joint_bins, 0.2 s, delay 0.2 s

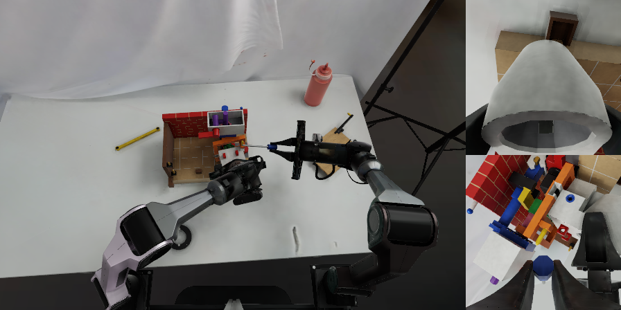R joints -4 101 -54 82 67 20, 361 -137 200, 32 87 -36, -86 10 -51, 14. L joints -56 119 -92 30 61 99, 331 -19 121, 47 11 -88, -20 98 1, 78. Camera -7 -10 940, 42 0 -91, -3 -100 -1

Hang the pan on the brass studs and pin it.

128 128 128 128 128 128 0 129 124 135 129 122 132 94
